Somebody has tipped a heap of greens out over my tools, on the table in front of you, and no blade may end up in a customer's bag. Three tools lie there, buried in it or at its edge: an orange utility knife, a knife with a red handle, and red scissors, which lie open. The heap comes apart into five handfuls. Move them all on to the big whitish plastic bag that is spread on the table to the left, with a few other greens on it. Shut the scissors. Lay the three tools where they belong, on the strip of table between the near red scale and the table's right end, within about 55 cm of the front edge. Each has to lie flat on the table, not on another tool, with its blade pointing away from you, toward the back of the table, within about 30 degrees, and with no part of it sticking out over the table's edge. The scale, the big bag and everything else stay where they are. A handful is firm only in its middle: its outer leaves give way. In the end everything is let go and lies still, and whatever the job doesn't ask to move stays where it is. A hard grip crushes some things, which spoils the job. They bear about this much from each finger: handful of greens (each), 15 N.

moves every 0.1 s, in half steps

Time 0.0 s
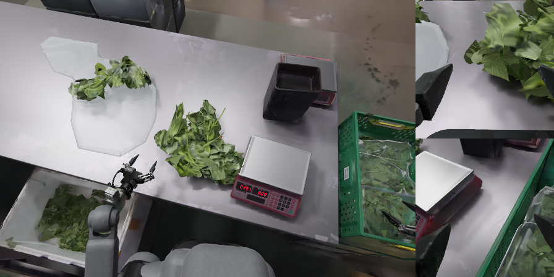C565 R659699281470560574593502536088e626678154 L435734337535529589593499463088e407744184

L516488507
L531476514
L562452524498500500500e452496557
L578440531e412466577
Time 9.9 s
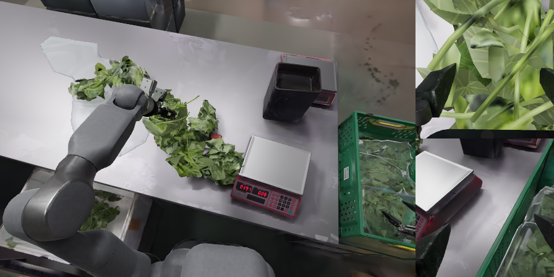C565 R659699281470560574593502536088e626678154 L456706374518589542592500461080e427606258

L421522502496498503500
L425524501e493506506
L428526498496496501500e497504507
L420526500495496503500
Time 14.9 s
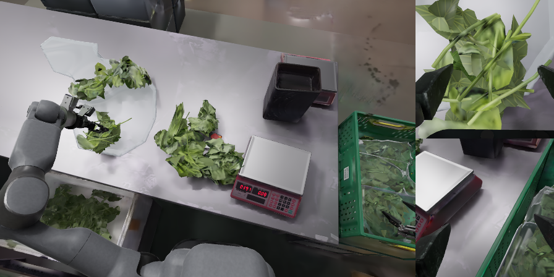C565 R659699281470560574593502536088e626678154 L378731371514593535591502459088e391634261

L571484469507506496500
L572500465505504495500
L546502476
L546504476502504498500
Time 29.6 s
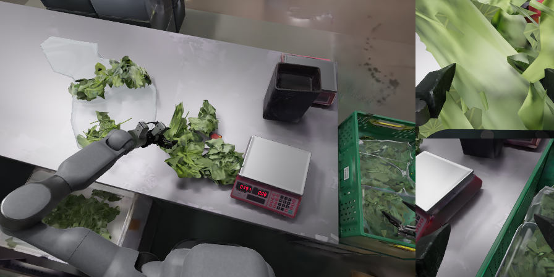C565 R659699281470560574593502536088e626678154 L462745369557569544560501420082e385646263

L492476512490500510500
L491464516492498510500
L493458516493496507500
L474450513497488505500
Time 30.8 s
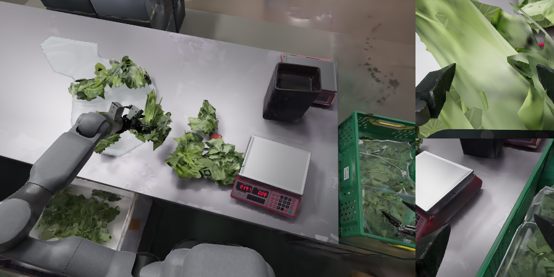C565 R659699281470560574593502536088e626678154 L436724376543575550576500435082e382642252

L429472514500486500500
L429474514500486500500e503486485
L429474514500486500500e508480488
L427472515500486502500
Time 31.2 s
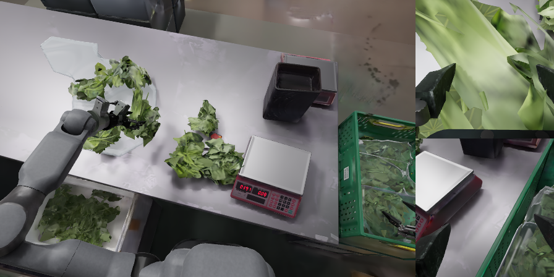C565 R659699281470560574593502536088e626678154 L422719378538575554582500442082e382640249

L429472514500484502500
L431472514500486502500
L429472514500486500500e511480496
L427474515500486500500e514474499
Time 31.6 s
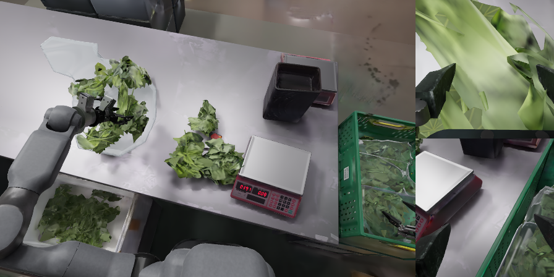C565 R659699281470560574593502536088e626678154 L409713381533575557587499450082e382638248

L427474515500486502500
L427474515500484502500
L429474514500484502500
L429472514500486500500
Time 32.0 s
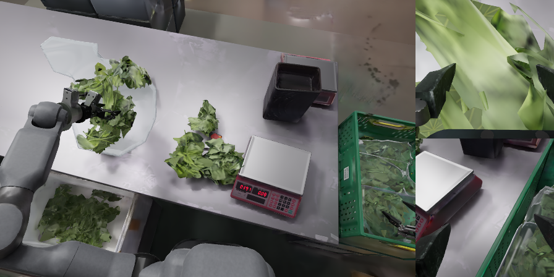C565 R659699281470560574593502536088e626678154 L396708384527575560591500459082e384636248

L429470514500486500500e514484509
L427474515500486502500e517482513
L427474515500486502500
L425476513500484502500
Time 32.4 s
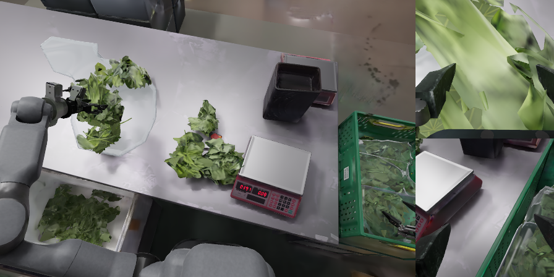C565 R659699281470560574593502536088e626678154 L382703386521575562595500468082e386634250

L429476512500484502500
L431474514500486500500
L429472514498486500500
L427472515500486502500
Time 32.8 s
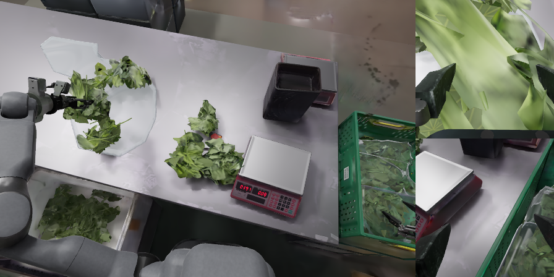C565 R659699281470560574593502536088e626678154 L368698388515576564597500477082e387634254

L432466518502486502500
L432468516500486500500
L434468515500486502500
L430474518502484502500
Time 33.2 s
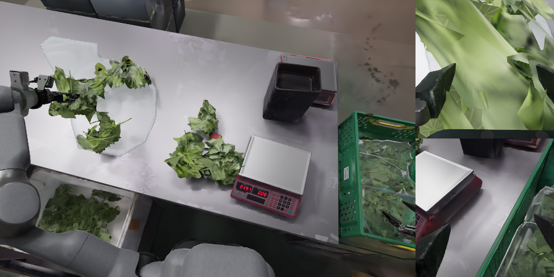C565 R659699281470560574593502536088e626678154 L355693391509575565599500487082e389636260

L430482518500482500500
L432488516500482500500
L440512514500488502500
L447540513500492502500
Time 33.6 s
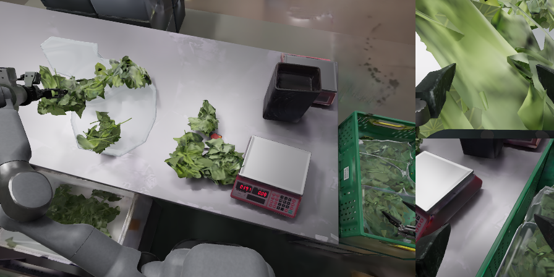C565 R659699281470560574593502536088e626678154 L343693394502575566600500496082e390640267

L463546508
L478552504
L491560506
L498560502
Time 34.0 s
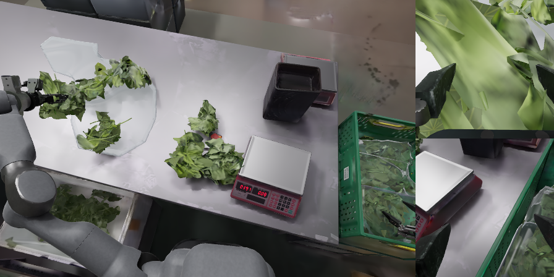C565 R659699281470560574593502536088e626678154 L337704394500575566600501498082e389645269

L502566500
L505566503
L506564501
L504568499
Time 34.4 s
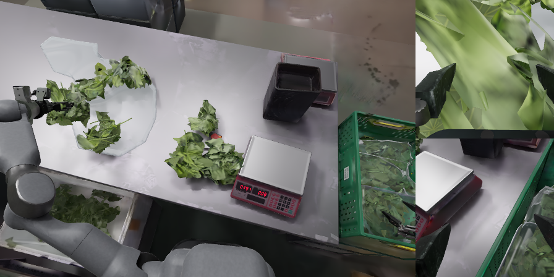C565 R659699281470560574593502536088e626678154 L337716394500575566600501498082e386649268

L503568504
L502562502
L502564500
L503560504
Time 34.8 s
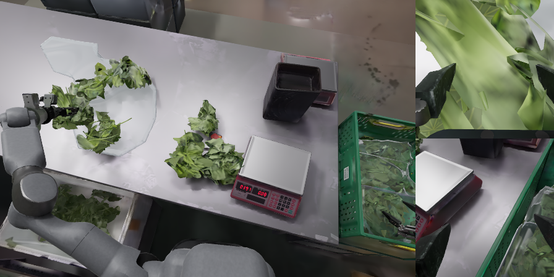C565 R659699281470560574593502536088e626678154 L337728395501575566600501498082e385653269

L504562499
L502538500
L502528502
L503526504
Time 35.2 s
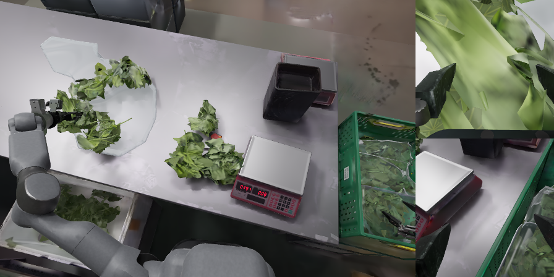C565 R659699281470560574593502536088e626678154 L337736395501576566600501498082e385656270

L500530502
L500526500
L500516502
L498512502
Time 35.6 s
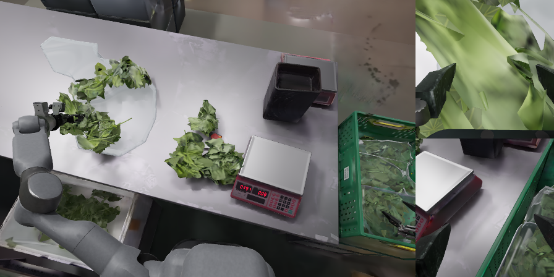C565 R659699281470560574593502536088e626678154 L337741394501576565600501498082e384658271

L500512502
L500514502
L502516502
L502514502
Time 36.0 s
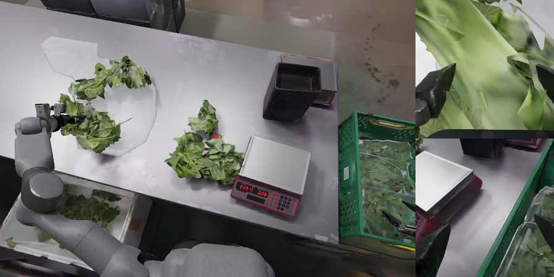C565 R659699281470560574593502536088e626678154 L337744394501576565600501498082e384659271

L500506502502500500514
L500502502502498500507
L502502500500498500506e505494505
L506504499e508496509
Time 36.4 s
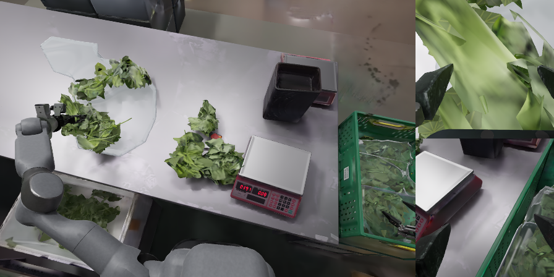C565 R659699281470560574593502536088e626678154 L337743395501574567600500499087e384659271

L501508496
L499508496
L502504498
hold
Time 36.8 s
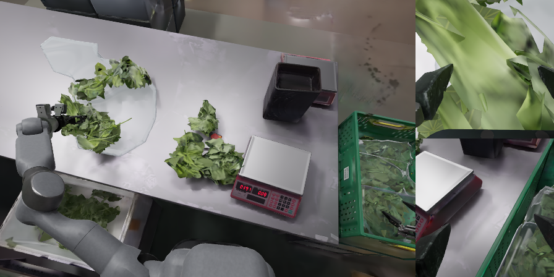C565 R659699281470560574593502536088e626678154 L337744395501575566600501498088e385659272

hold
hold
hold
hold
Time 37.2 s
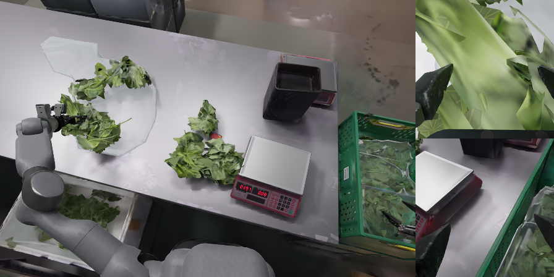C565 R659699281470560574593502536088e626678154 L337744395500575566600501499088e385658271

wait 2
L501480494
L503458487
L527434491502504498500
L550428494499506496500
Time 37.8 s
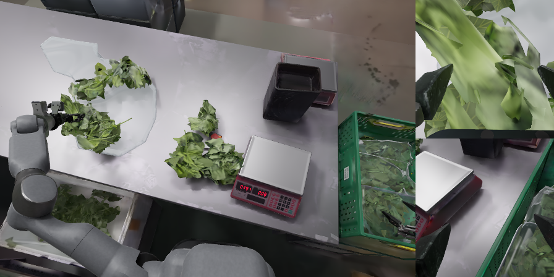C565 R659699281470560574593502536088e626678154 L340735393502576565600500497088e384653267

L569448500499506496500
L576472505500506498500
L582492500500506498500
L553496499
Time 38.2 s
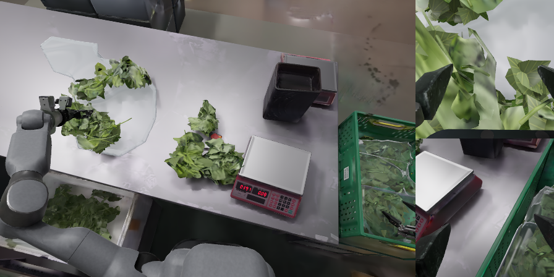C565 R659699281470560574593502536088e626678154 L354729393504575565600499494088e384646263

L555500499500506498500
L563504499
L580502500498506498500
L557500501500506498500
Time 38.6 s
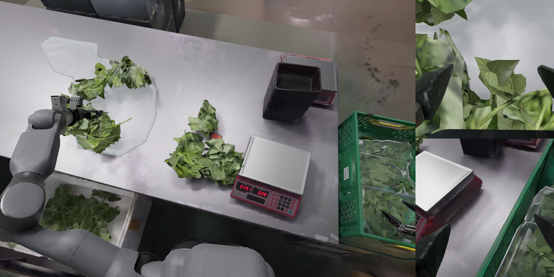C565 R659699281470560574593502536088e626678154 L365730393507576564600499491088e385643261

L556500503500504498500
L566500503500504498500
L584498503499506496500
L558494505
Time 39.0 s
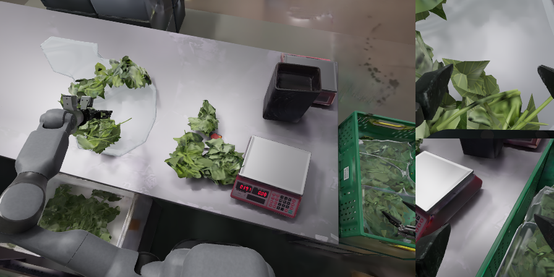C565 R659699281470560574593502536088e626678154 L377730393509577564599497490088e386641260

L558496505502506498500
L568498505
L587496505500506498500
L562494504500506498500
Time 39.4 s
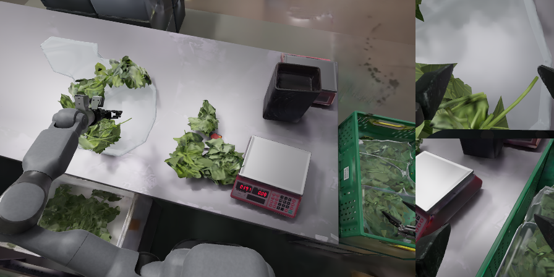C565 R659699281470560574593502536088e626678154 L389730394511577563599497487088e387639260

L556496505
L564498503502504498500e516482509
L587496505502508498500e521478512
L553498501
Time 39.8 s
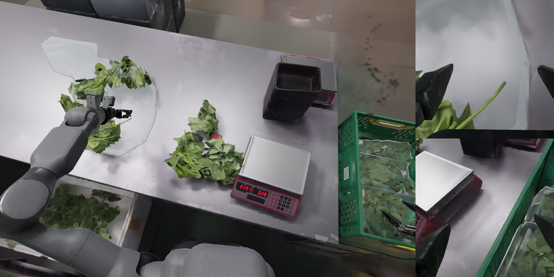C565 R659699281470560574593502536088e626678154 L400730394513577563599496485088e390636262

L553502499500504498500
L568498505500504498500
L585498505500508498500
L558498505502506498500
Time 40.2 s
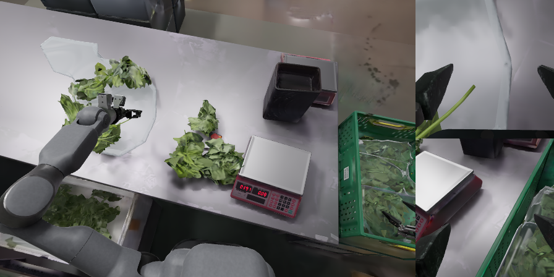C565 R659699281470560574593502536088e626678154 L412730394515577562598495482088e393634264

L556500503
L566500503500504498500
L588498503500508498500
L556498503
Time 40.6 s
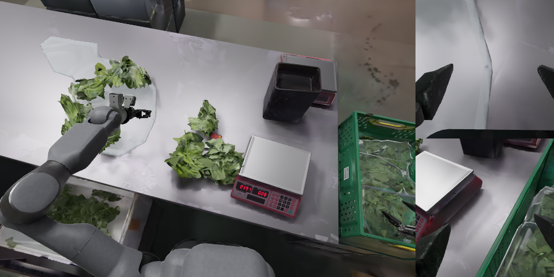C565 R659699281470560574593502536088e626678154 L424731394517577561598494480088e396633267

L558500503500506498500
L566498505
L585496505502506498500
L560498502
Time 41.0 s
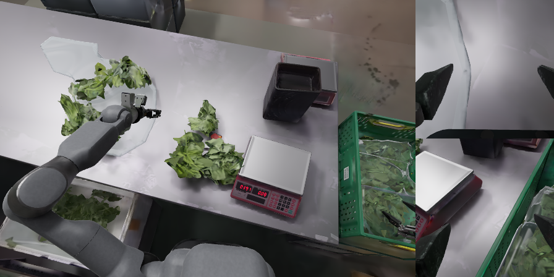C565 R659699281470560574593502536088e626678154 L436731395519577561597493478088e399631270

L555500501500504498500
L566498503500504498500
L586496503500508498500
L558498503
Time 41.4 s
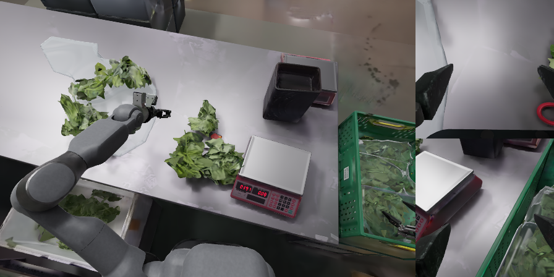C565 R659699281470560574593502536088e626678154 L447731395522577560597492475088e404630273

L556500503
L566500503502504498500
L586498501502508498500e517508523
L556498503e507508517
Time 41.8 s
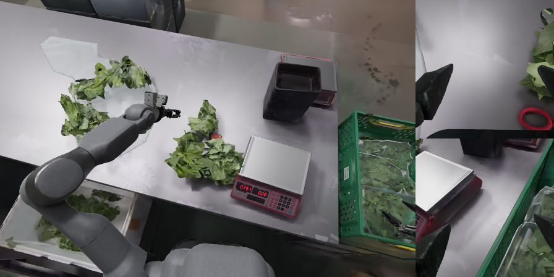C565 R659699281470560574593502536088e626678154 L459731396523577559596492473088e408630277

L560498502499504496500
L568500503
L582496504500506498500
L556496503
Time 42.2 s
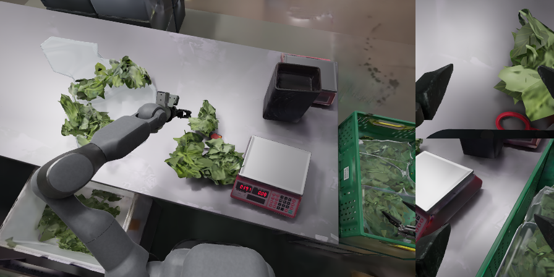C565 R659699281470560574593502536088e626678154 L471732395526578558595491470088e412630281

L552502506502504498500e508514519
L560508506502504498500e511522526
L582510504499506496500
L556502505
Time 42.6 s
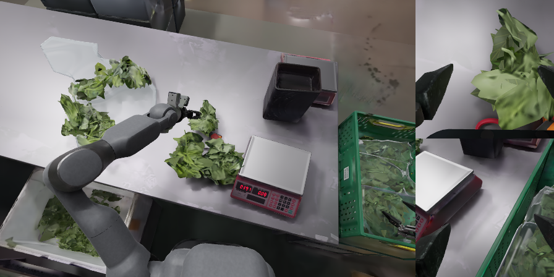C565 R659699281470560574593502536088e626678154 L483734395528578556594490468088e416633285

L546512507
L540522508502502498500e507526523
L549526500e505532525
L539518502502504498500
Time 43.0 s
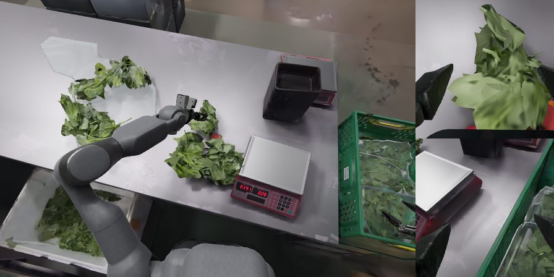C565 R659699281470560574593502536088e626678154 L490739395529578556594490466088e419636290

L529510504
L523510503
L519508504500502498500
L517508505
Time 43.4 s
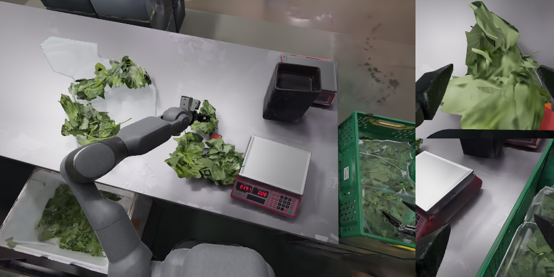C565 R659699281470560574593502536088e626678154 L494742396530578556593490465088e420638292

L517506505e498518509
L517506503e496518509
L515508503
L511506504
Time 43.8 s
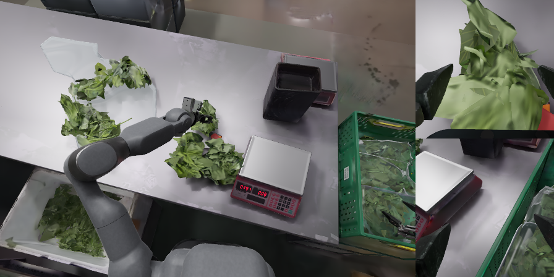C565 R659699281470560574593502536088e626678154 L496745395530578555593489465088e421641293

L509500504
L507496505
L505494505
L505494505
L507494505
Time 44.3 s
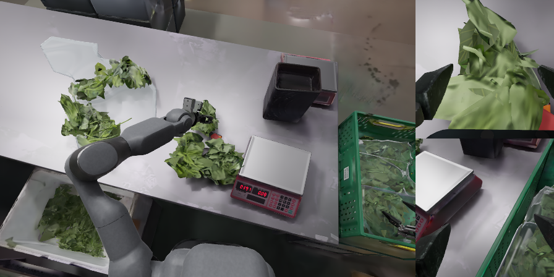C565 R659699281470560574593502536088e626678154 L496745396530578555593489465088e421641294

L507494505
L505496503
hold
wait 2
L504512507
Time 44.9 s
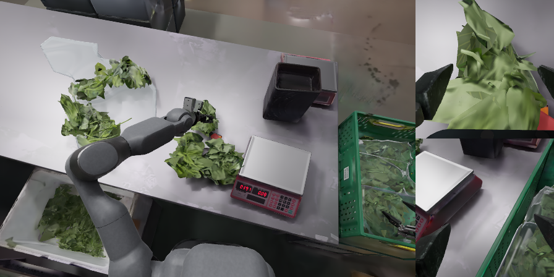C565 R659699281470560574593502536088e626678154 L497745396530577556593489465088e421642294

L507526513
L506536511
L506534511502500500500
L504530507
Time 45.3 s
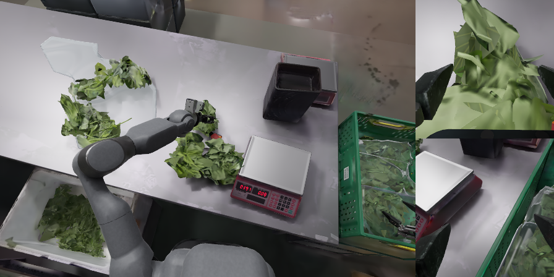C565 R659699281470560574593502536088e626678154 L498750399531577557593489465088e423645297

L502528502
L500518500e495516505
L500516500e495516505
L500514500
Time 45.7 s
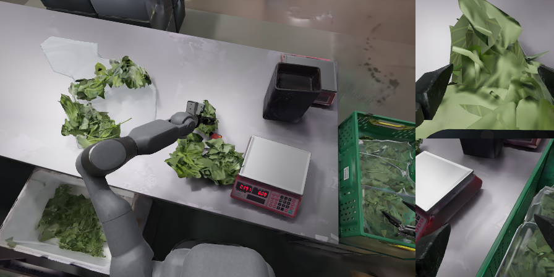C565 R659699281470560574593502536088e626678154 L499754399531577556593489465088e423648298

L500516500
L500510500
L500504498500500500495
L500500500500500500495
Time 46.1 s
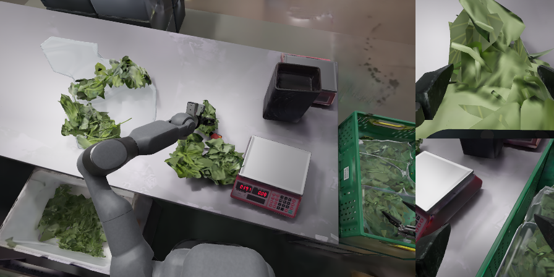C565 R659699281470560574593502536088e626678154 L499755399531577557593489465086e424649299

L498500500500500500491
L498502498500500500491
L500502498500500500491
L500502498498500500491
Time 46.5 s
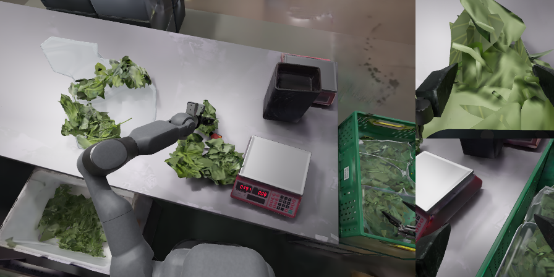C565 R659699281470560574593502536088e626678154 L499755399530576557593489465078e424649299

L500502498498500500491
L500502498500500500495
L500502500500500500495
L500494500500500500495
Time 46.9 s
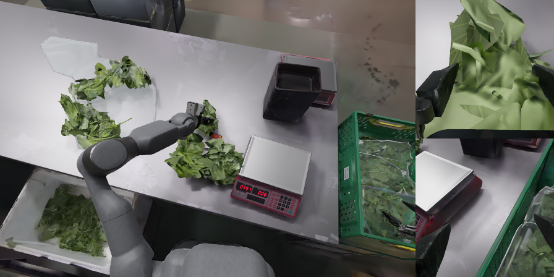C565 R659699281470560574593502536088e626678154 L499755399531577557593489465078e424649299

L498486500500500500506
L500488500
L500492502
hold
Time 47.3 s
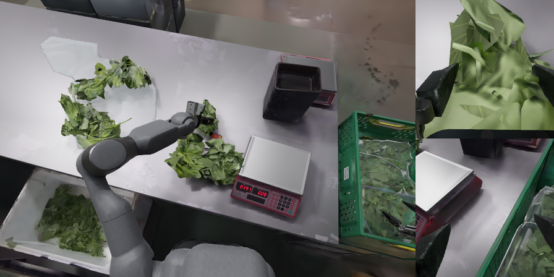C565 R659699281470560574593502536088e626678154 L499754399530577556593489465078e424648298

L500496502
L500496502
L500496502
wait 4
L498486500506500507504
L498474500509500514500
L500468500509502514500
L496470499507502513500
